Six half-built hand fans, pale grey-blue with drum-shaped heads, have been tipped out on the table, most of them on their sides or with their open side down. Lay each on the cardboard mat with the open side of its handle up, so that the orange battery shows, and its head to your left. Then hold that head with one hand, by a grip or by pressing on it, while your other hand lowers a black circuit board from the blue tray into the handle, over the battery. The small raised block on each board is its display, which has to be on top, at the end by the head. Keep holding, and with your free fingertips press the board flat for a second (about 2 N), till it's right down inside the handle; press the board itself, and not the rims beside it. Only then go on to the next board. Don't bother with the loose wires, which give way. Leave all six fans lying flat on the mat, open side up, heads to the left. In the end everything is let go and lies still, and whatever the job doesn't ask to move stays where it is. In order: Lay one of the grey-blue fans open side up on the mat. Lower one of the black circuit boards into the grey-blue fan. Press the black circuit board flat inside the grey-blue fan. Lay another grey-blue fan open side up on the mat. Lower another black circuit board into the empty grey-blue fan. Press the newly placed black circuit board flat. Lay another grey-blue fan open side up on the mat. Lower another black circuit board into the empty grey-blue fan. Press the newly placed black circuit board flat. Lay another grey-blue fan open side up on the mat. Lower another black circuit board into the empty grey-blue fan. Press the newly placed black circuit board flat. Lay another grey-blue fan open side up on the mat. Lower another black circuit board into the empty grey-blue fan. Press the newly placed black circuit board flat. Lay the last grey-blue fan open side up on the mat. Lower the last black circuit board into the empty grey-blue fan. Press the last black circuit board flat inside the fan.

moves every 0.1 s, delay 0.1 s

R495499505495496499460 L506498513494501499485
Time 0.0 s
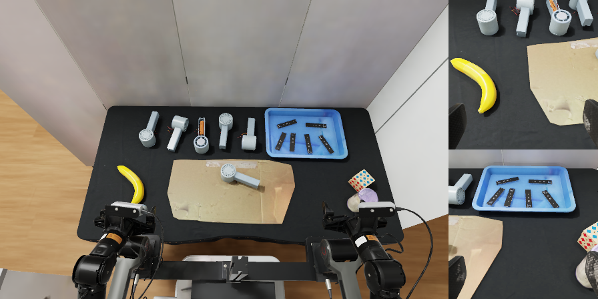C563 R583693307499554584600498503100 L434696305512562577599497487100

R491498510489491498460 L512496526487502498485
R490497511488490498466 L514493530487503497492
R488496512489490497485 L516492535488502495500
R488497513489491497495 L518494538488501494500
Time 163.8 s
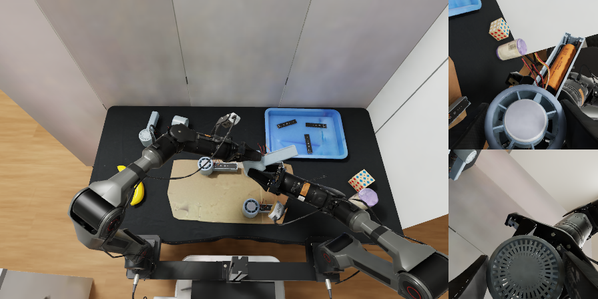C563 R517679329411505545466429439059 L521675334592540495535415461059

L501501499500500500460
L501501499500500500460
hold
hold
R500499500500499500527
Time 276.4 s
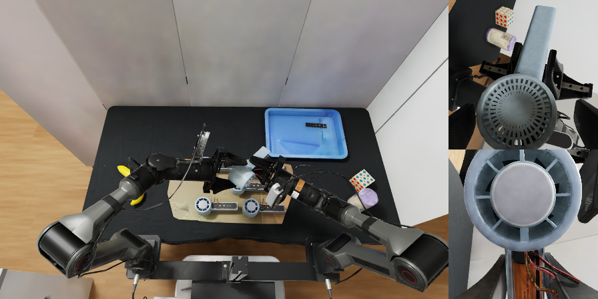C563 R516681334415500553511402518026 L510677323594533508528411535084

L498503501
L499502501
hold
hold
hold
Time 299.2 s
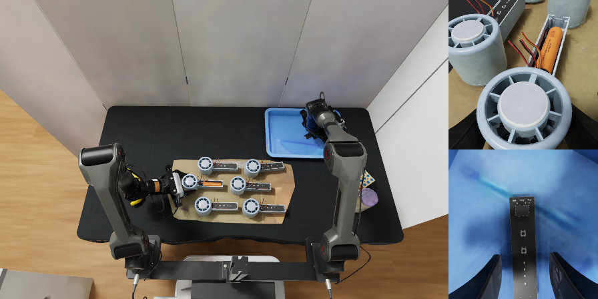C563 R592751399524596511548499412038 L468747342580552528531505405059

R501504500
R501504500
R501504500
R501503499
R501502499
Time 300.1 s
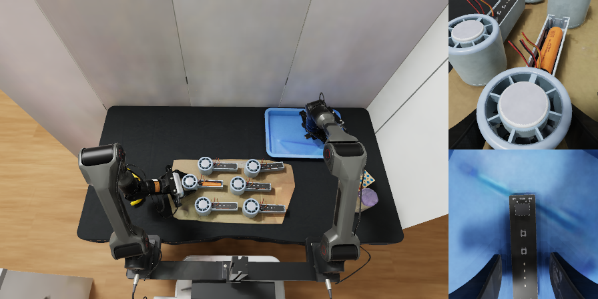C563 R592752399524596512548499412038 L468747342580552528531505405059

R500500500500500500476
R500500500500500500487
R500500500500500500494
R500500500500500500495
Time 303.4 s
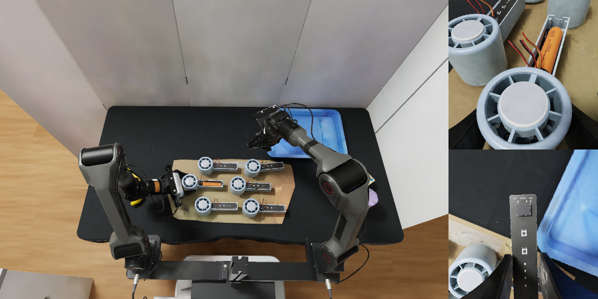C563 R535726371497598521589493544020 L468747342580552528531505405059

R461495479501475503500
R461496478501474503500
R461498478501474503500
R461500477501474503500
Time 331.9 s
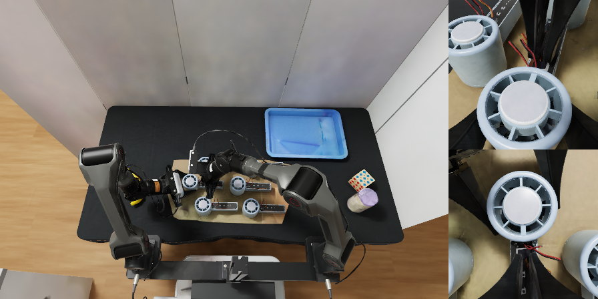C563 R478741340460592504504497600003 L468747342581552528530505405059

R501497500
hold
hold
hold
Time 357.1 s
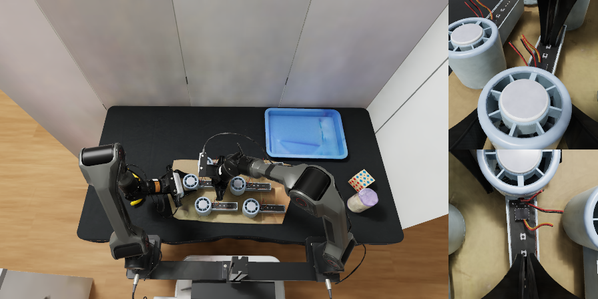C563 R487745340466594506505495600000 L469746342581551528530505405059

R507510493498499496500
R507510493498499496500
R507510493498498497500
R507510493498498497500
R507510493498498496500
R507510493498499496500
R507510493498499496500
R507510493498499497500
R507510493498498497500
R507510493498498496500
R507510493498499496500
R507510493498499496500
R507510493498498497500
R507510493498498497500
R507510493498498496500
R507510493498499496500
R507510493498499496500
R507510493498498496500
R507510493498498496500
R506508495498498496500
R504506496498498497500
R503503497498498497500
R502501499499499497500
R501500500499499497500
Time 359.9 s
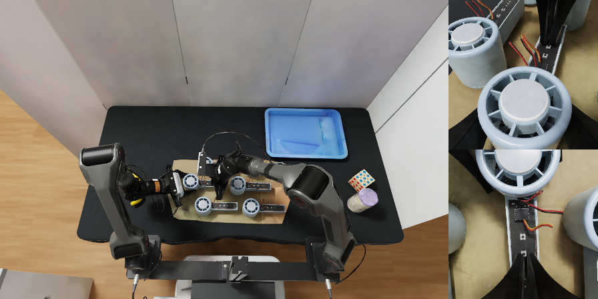C563 R487744340468595504505497600000 L469746342581551528530505405059

R506465503501500500500 L499501500500500498490
R513456508502505502540 L499501500501500495490
R518447514503510504540 L499502499501501493490
R518450517504511505540 L499502499501501494490
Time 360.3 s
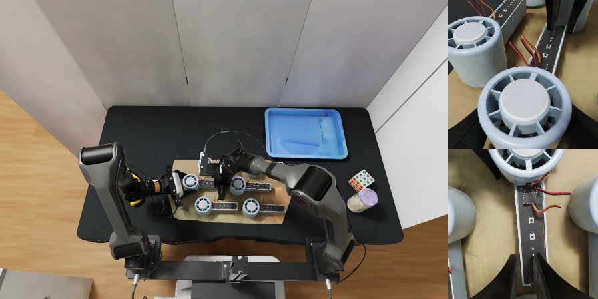C563 R490742338472596501505501600011 L468746342582550529532503405059

R525455516504513505540 L499501500502502496490
R530458515504514505536 L499501499502502498490
R534458516504516505521
R535458518505516505506 L500501500502501499517
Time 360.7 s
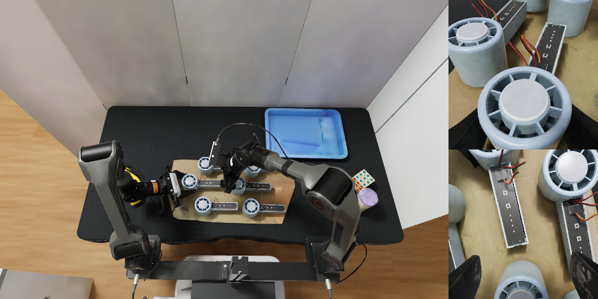C563 R498733342470595506520500598073 L468747342585545529532500405059

R536459517505516505500 L500501500502501500517
R536460515505515505500 L500501500501501500515
R537462514505516505500 L503490504503500496500
R539462513505516505500 L504487505504500495500
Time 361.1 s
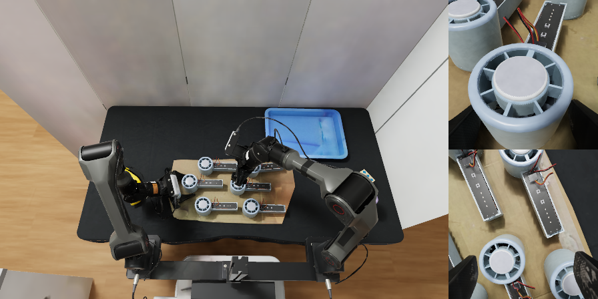C563 R510725346470594513537500593079 L466751340582550526530500405074

R538464512505516504500 L504488503503500495500
R539465511506516504500 L503487502503500497500
R540466511506517504500 L500488501
R538467510506515504500 L499489500
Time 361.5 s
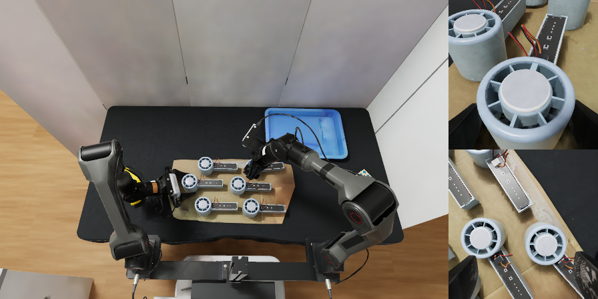C563 R522719349470594519554500584079 L467748342584546528531501405074

R538468509506516504500 L498487497
R540468508507516504500 L497484496
R536470506507515504500 L497485495
R538470506507516504500 L495481494
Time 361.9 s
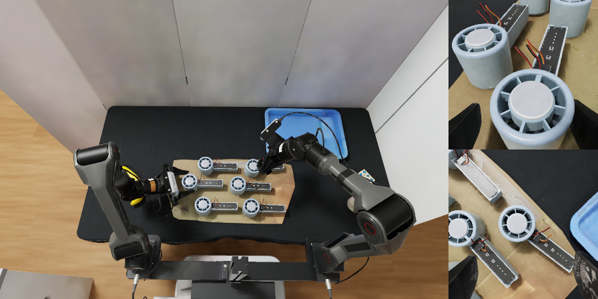C563 R536713352473592528570499571079 L466744342584545529531504405074

R540469505508517504500 L494477493
R535471504508515503500 L494479493
R536471503508516503500 L493479494497498500500
R539471502508517503500 L492477495497497501500
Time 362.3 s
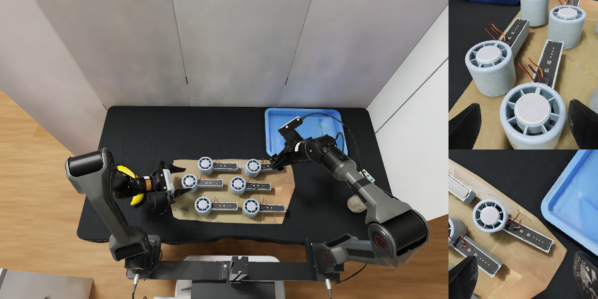C563 R547708353476590536582499557079 L464736342584545529531505405074

R534474501508515503500 L494480496498496501500
R535473500508516503500 L493484501499491502506
R538472499509518503500 L491486506500486503506
R531473499509514502500 L492490507500486503500
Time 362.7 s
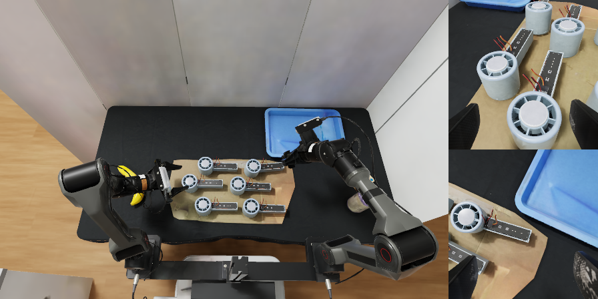C563 R558704353481589542591500541079 L462729342582545534535505407078

R533473498510515502500 L488492510501482504500
R537472496510518502500 L485492512502479505500
R529474497509514502500 L487495510501483504500
R527474497510513502500 L484495510501482504500
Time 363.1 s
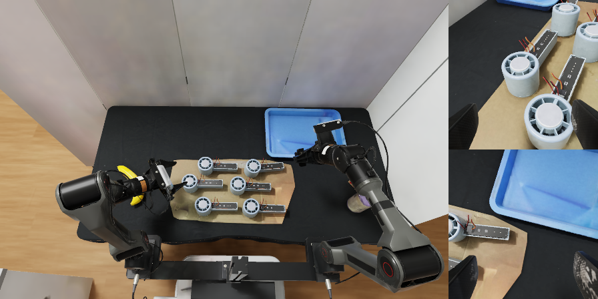C563 R567701352487586549597500526079 L459726344575547547549509413079

R528475496510513502500 L481493510502480505500
R523477497509511501500 L476492509502477507500
R515478499508508501500 L473492509502475507500
R508480500508504500500 L470492507501474507500
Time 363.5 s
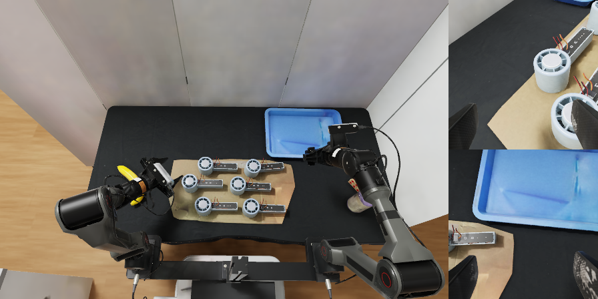C563 R576698351493584554599502510079 L453723348558549565567517427079

R505482500507502499500 L468492506501474507500
R504483501507500499500 L465491505500474506500
R503483501507500499500 L464490503499474505500
R503483501507500499500 L464488502498473504500
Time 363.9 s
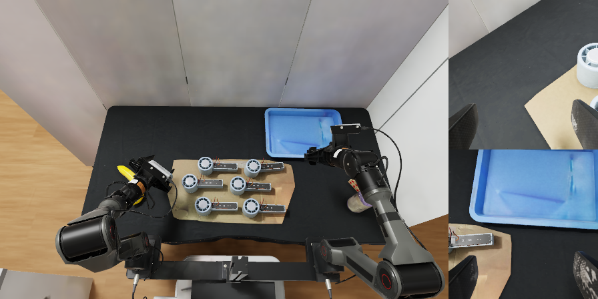C563 R577698350494584554600502507079 L443719351534551579582525448079

R502482502507500500500 L464486501496473503500
R502485502506500500500 L466482502494473501500
R501489502504500499500 L469476503492474499500
R501493502 L479471502489477496500
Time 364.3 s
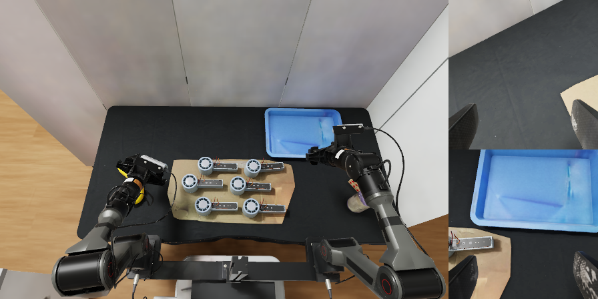C563 R577695350494582557600502507079 L433714352512554584591529469079

R500495502 L488469501487479493500
R500497501 L500467498484484489500
L508468497484488487500
L512476495487493489500
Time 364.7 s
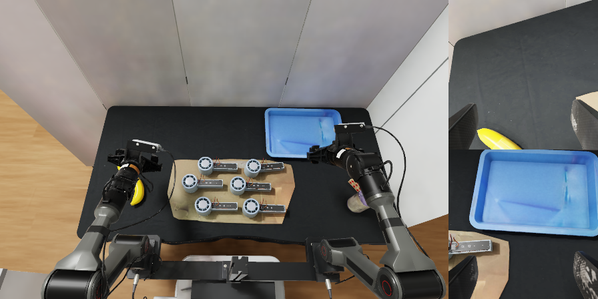C563 R578694351495580559600501507079 L428702354495565576597521489079

L515481494489497490500
L514485495490499492500
L514487496491500492500
L513490497492501494500
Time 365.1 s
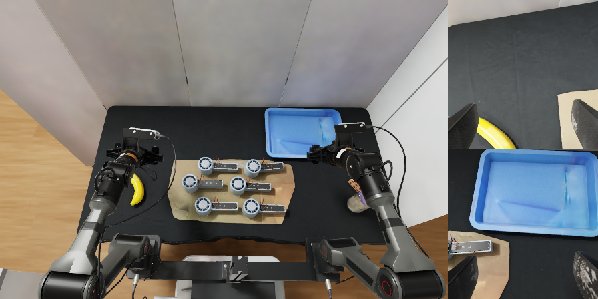C563 R578693351495580559600501507079 L431694354498572569599510492079

L511493497493501495500
L510495497494501496500
L508497497495500496500
L508497497495501496500
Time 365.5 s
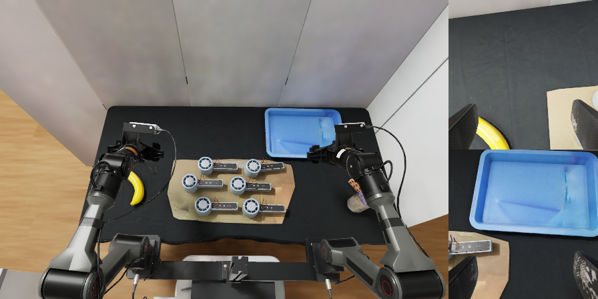C563 R578693351495580559600501507079 L434691353502576565599505491079

L509496498495501496500
L509495498495501497500
L506498498496500497500
L505500498497500498500
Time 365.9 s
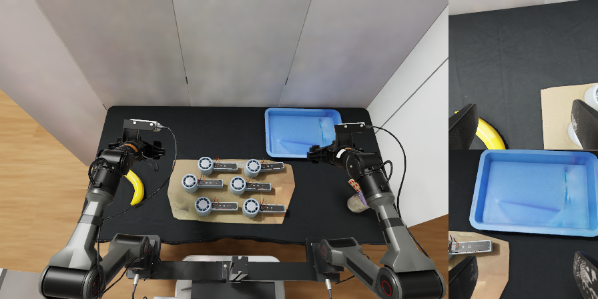C563 R578693351495580559600501507079 L436689353504578563599502490079

L504502498497500498500
L504501498
L504501498
L503501498
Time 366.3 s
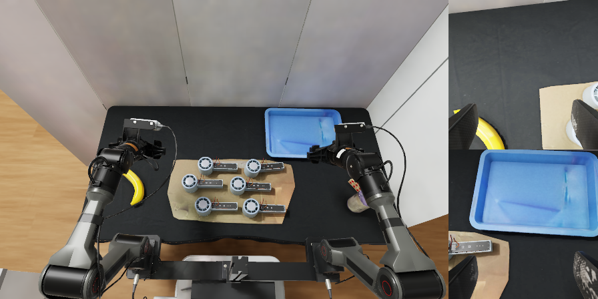C563 R578693351495580559600501507079 L436689353505578562599502490079

L503501498
L502501499
hold
hold
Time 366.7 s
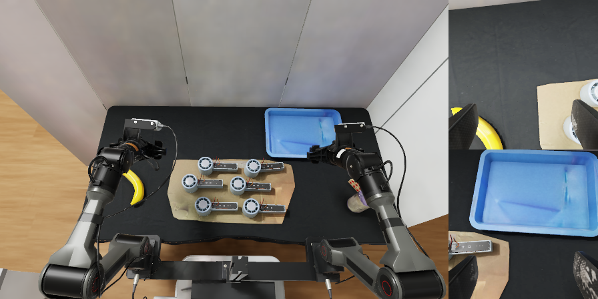C563 R578693351495580559600501507079 L437689353506579561599501490079

hold
hold
hold
hold
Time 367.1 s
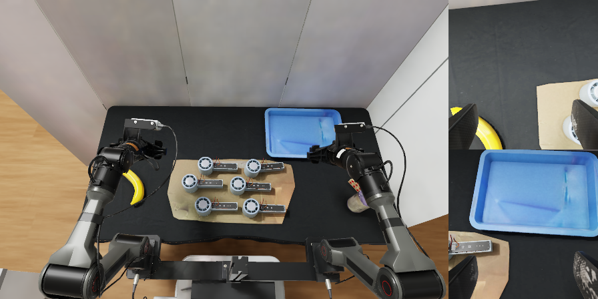C563 R578693351495580559600501507079 L437689353506579561599500490079

hold
hold
hold
hold
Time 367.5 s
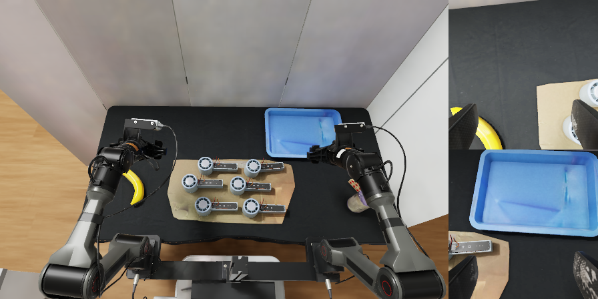C563 R578693351495580559600501507079 L437689353506579561599500490079

hold
hold
hold
hold
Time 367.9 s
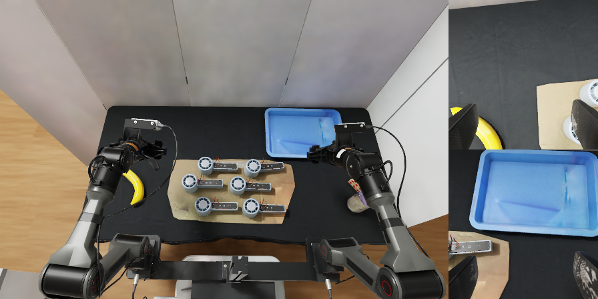C563 R578693351495580559600501507079 L437689353506579561599500490079

done
